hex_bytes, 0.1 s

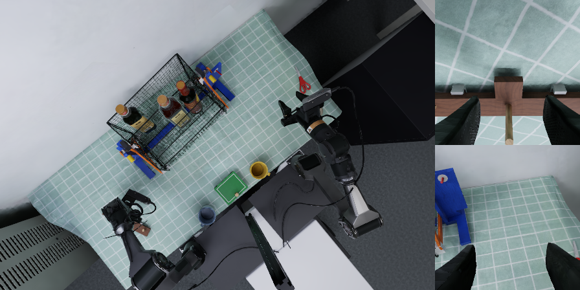R 239 797 182, -37 59 72, 89 0 46, 59. L -376 1022 -248, -15 94 -30, 90 0 -44, 50. Camera 1085, 0 100 4, 100 0 0

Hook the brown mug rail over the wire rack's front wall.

8008008008008008006698007F887D8008008007BA
